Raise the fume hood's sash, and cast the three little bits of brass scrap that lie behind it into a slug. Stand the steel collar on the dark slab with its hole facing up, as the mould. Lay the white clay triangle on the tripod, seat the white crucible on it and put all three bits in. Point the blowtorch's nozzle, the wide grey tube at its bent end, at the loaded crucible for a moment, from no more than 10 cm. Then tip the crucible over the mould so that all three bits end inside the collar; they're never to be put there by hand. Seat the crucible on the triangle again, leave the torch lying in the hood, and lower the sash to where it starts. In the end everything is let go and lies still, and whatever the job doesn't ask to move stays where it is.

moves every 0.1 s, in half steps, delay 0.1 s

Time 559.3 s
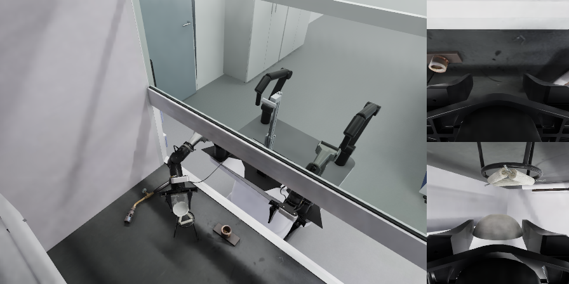C543 R469737400521531407597503523066 L575753388461581456575500434083

R511498497498496486500
R510498499497496491500
R506498500
R504500502
hold
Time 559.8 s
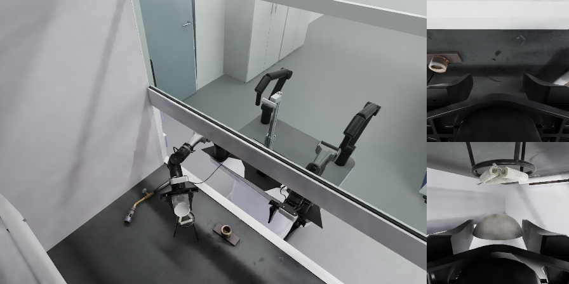C543 R471736399524528407597497525066 L575753388461581456575500434083

hold
hold
hold
hold
hold
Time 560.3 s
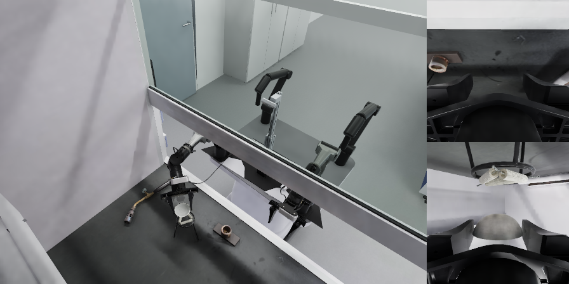C543 R471737399525528407597497525066 L575753388461581456575500434083

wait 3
R500504500
R501512499
R501526499
R501536499
R499536499
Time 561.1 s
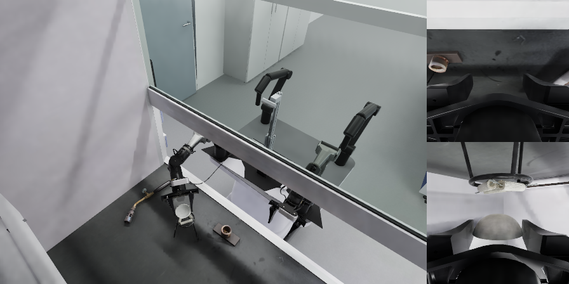C543 R472742400526529408597496526066 L575753388461581456575500434083

R497530500
R499518499
R501512499
R504504499
R506502500
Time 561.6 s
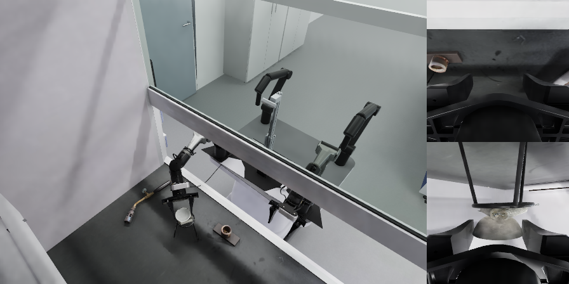C543 R471747400524528407597497524066 L575753388461581456575500434083

R506500500
R506500500
R506500500
R504500502
R506500503
R504500502
R504500502500498503518
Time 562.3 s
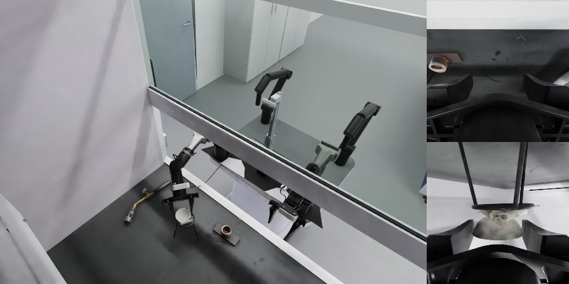C543 R471748400524528407597497524066 L575753388461581456575500434083

R503498500499498501518
R500500500499500501511
hold
hold
hold
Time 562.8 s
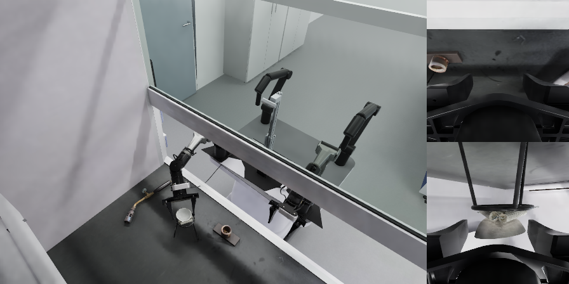C543 R471748400524528407597498524083 L575753388461581456575500434083

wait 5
R501490501 L501492504496504498500
R500482503499500501500 L503484509492508500500
R498468507 L504454521473524498500
R495458513 L505428534458538496500
R497454523 L504394545439550494500
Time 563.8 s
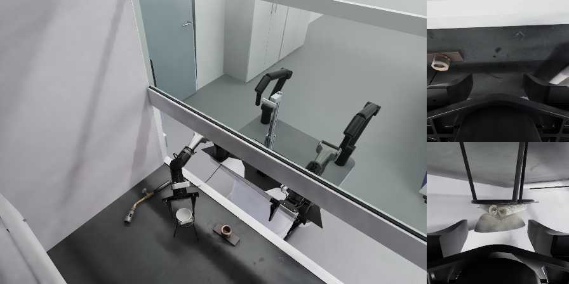C543 R471745400523527407597498524083 L575747390456576452569493428083

R501454530504498502500 L504374551427556492500
R499452545507502504500 L506360555420556491500
R497454555510506507500 L507350557415556492500
R501460571510510513500 L506350555413552492500
R502470581512512516500 L503354555411550491500
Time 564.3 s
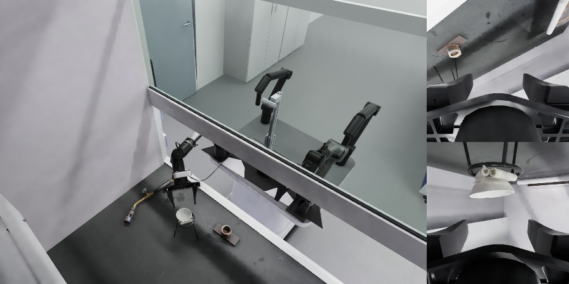C543 R474732409523530407597501524083 L577720400438550440536450421083

R506486594512516522500 L503352558411548491500
R504492603513522526500 L505348558410544492500
R504498615510524534500 L505338561407540495500
R504500620509526538500 L505332561405538496500
R504502623504524545500 L489328549408532496500
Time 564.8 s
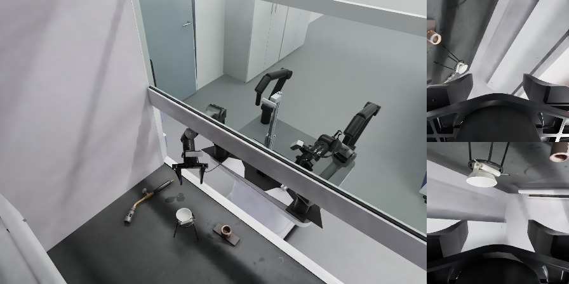C543 R480725434508537408597518516083 L579688413420518443510410457083

R505504622503524547500 L475326538411526496500
R502506619499524551500 L446354510428516494500
R498506617496524551500 L420386488447508490500
R494504613492522552500 L417434474468502489500
R493500609489522555500 L430466470483502491500
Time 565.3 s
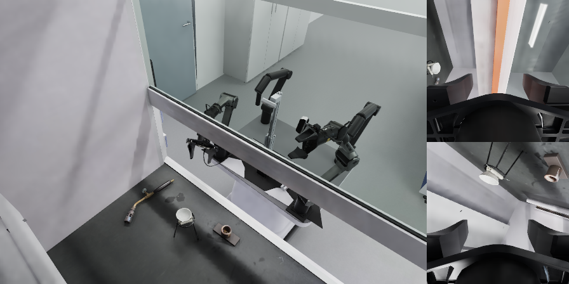C543 R490720463488531406587548505083 L574659417414497449503400501083

R493456606484522567500 L443498474496502493500
R493412603478522579500 L450512479500504494500
R484358576479520586500 L461510485
R479324548486518587500 L471504486
R473316518496516583500 L473502489
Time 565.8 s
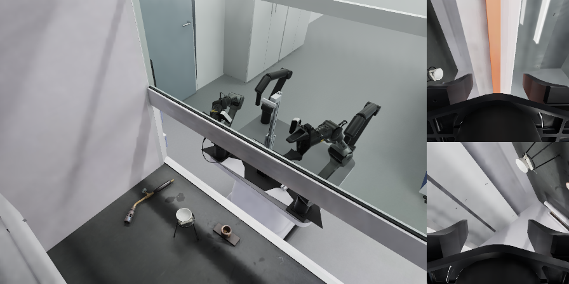C543 R497698489473505404553584489083 L568660415414501450497400503083

R468330495506518577500 L475502491
R461354476511520567500 L475500491
R454370463513522557500 L476500489
R445392448513522548500 L480500491
R441406435512522541500 L489500497
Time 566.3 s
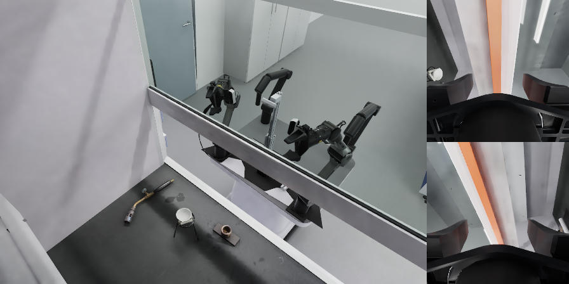C543 R499666498469493405513599489083 L566660414413501450498400502083

R439440415513518529500 L494500500
R435466402514516520500 L500498500
R432500396515514513500
R432522396515512507500
R440522411511510506500
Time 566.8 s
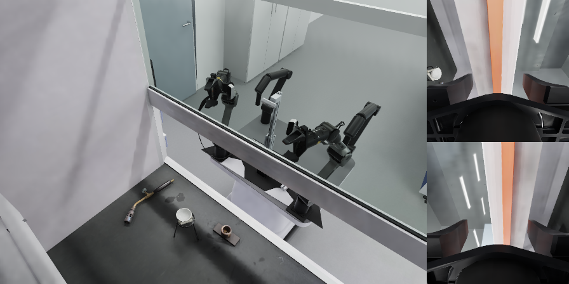C543 R496659492467497406502600496083 L565660413413500450498400502083

R447512424507510504500
R449506432504512504500
R449504435503512506500
R448502436501512504500
R448500436501512507500
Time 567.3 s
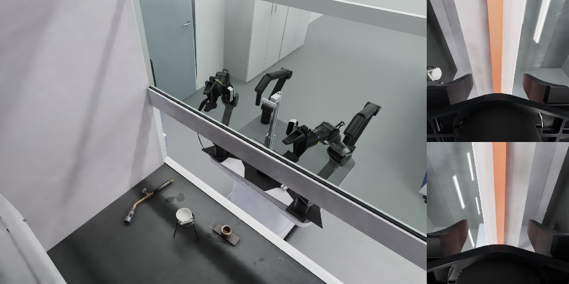C543 R495661490467501406503600499083 L565660413413500450498400502083

R456498442500510506500
R466496455498508504500
R480494473497504503500
R490494487
R499494496
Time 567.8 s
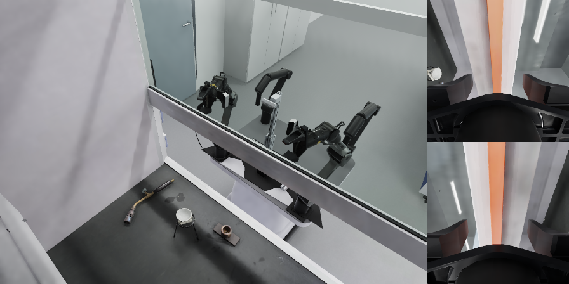C543 R489663481463502407502600501083 L565660413413500450498400502083

R501496501
R506496503
R504498502
hold
hold
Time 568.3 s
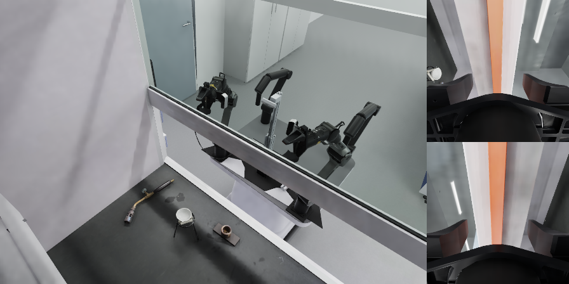C543 R488662481463501407501600501083 L565660413413500450498400502083

hold
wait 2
R497500494 L492500497
R493498484 L485498493
R488498470 L474498484
R483498459 L462496478
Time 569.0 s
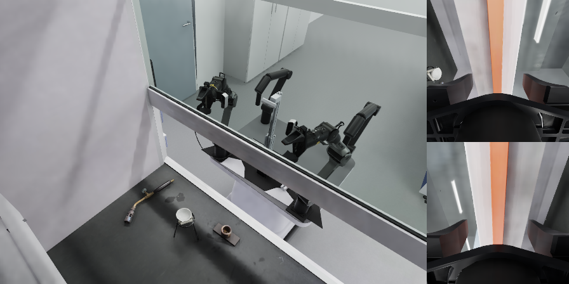C543 R489661480463500407501600500083 L563660412413501450497400502083

R481502457500500500487 L462494478500500500487
R483502459500502500487 L468494481499500501487
R488502470501502501478 L476496487499500501478
R492498483500500500484 L490490495498500504484
R494498494499502501482 L500486500497500506482
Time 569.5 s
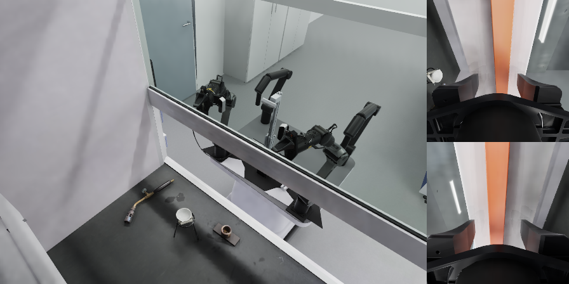C543 R486662472463502407501600501056 L555662408413504451495400501056

R496498498499500501489 L506486503498500504489
R497498500500500500495 L508488503498500504494
L507490504
L506494503
R497504500 L506494503
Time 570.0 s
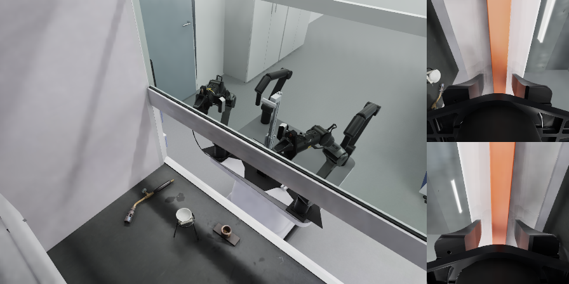C543 R485661472464501407500600501046 L555661408413503451496400501046

R497504500500502500460 L506494503499500501460
R499504499500502500460 L504494504499500501460
R500504500501500499469 L504496504499500501469
R500500500500500500481 L504500502500500500481
R500500500500500500481 L506500500500500500481
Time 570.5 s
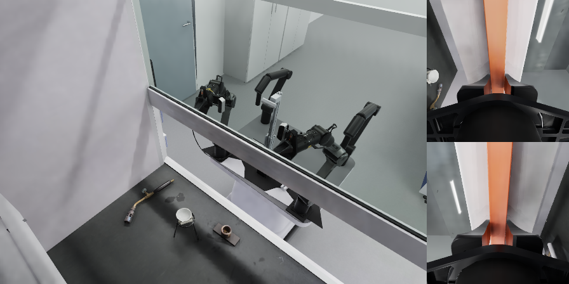C543 R485662472463501407501600501020 L555661408413502451497400501020

R500500500500500500481 L504500502500498500481
R500508500 L503508503501500499490
R499516499503500497490 L503516500503500497490
R500530497506500497490 L501530499503500494490
R500542497509500497490 L500544500504500493490
R499560496510500496490 L500562500505500490490
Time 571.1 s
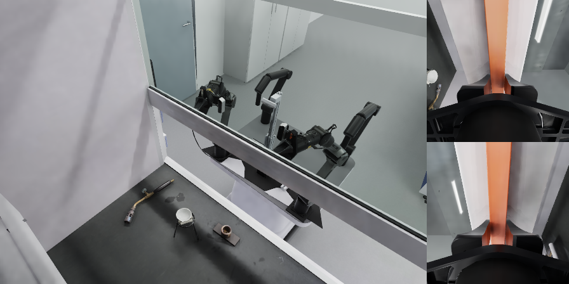C543 R485662472463499407501600499020 L555661408413500451499400502020

R497578497513500496490 L500578500507500487490
R497598497514500495490 L501598499507500485490
R497614497514500495490 L501616499507500485490
R497624497516500493490 L501626499507500485490
R499628499516500493490 L500630500509500483490
